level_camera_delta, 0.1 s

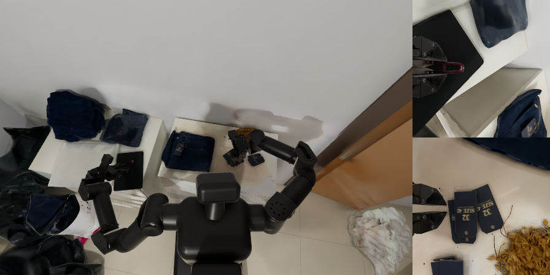R 184 1280 502, 1 100 -5, 97 0 25, 10. L -487 1300 489, 39 75 53, 81 -1 -59, 24. Camera 1322, 1 88 47, 100 -1 0

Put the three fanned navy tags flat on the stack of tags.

R500506500500501500499 L500505501500500500486
